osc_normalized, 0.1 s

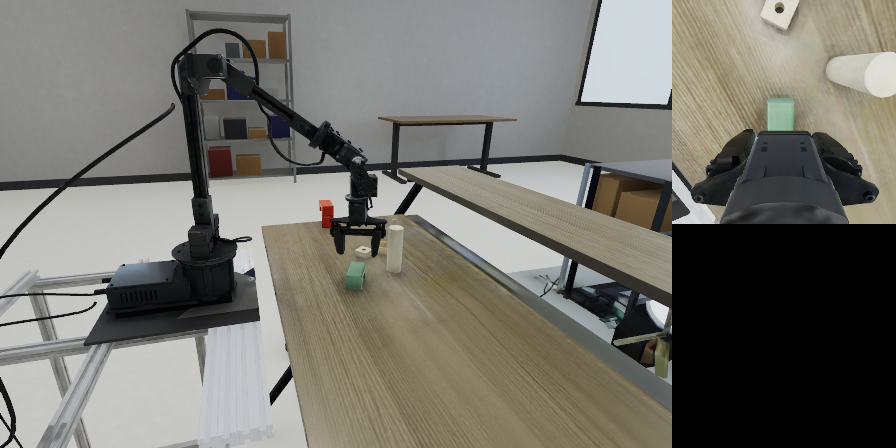R 260 -37 70, 4 0 -100, 89 -45 4, 50. Camera 54 -621 339, 26 91 -34, 96 -27 0

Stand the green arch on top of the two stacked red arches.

[-0.003, -0.001, -0.013, -0.009, 0.008, 0.007, -1.00]
